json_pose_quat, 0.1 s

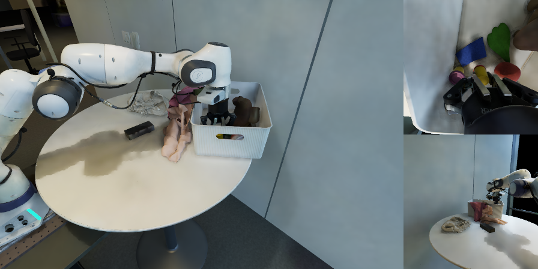R 631 -441 68, -5 -10 -99, 75 -66 3, 37. Camera 65 -838 612, 60 51 -62, 65 -76 0
{"arm": {"position": [0.631, -0.441, 0.068], "rotation": [0.035, 0.911, 0.410, -0.041], "gripper": 0.037}}

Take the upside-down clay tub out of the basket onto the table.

{"arm": {"position": [0.634, -0.441, 0.140], "rotation": [0.037, 0.910, 0.412, 0.041], "gripper": 0.000}}
